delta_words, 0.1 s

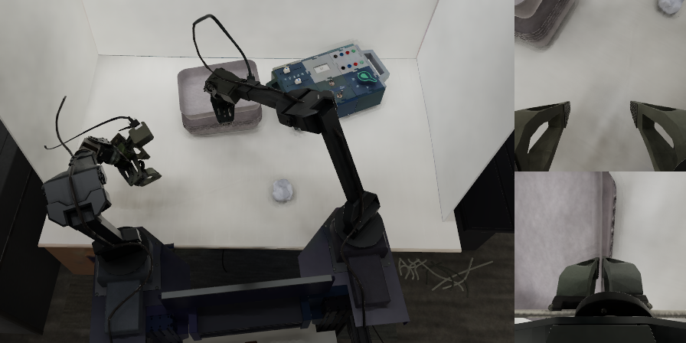R -101 1110 857, 1 96 27, 16 26 -95, 2. L -290 1079 645, 47 84 28, 52 -1 -85, 68. Camera 1233, 0 86 50, 100 0 0

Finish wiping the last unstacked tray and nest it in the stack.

R left 5 up 6 away 10 tipaway 2 tipleft 1 close 2 L left 1 up 1 away 2 tipaway 0 open 1
